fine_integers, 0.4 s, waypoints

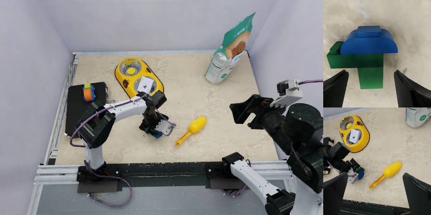R 126 -259 428, 91 22 -35, 9 -93 -35, 85. L 226 54 28, -18 -24 -95, -82 57 1, 68. Camera -158 4 979, 46 0 -89, -2 -100 -1
12620,-25943,42760,-23179,1725,-15380,8540,22577,5428,2766,13282,-25365,1916,6784

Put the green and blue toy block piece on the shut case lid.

12632,-25944,42773,-23180,1708,-15391,8540,22500,5430,2676,13572,-25156,2010,6784
